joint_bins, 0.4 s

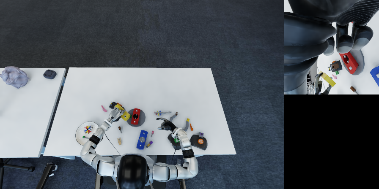R joints -5 -67 6 -13 62 35 30, 274 -129 204, 2 95 32, 89 13 -44, 65, tips -35 56 135, -32 138 130, -32 75 77, -47 78 73, -57 81 60. L joints -17 53 -34 3 48 -7 12, 362 135 120, 41 -38 -83, 66 -51 56, 53, tips 10 65 135, 8 132 131, 14 81 76, 29 84 75, 42 84 66. Camera -6 -28 1121, 48 2 -88, 8 -100 2

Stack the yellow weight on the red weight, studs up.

85 156 190 182 111 152 205 209 128 128 128 128 128 128 128 128 128 128 128 128 128 128 128 120 115 109 119 172 95 190 24 128 128 128 128 128 128 128 128 128 128 128 128 128 128 128
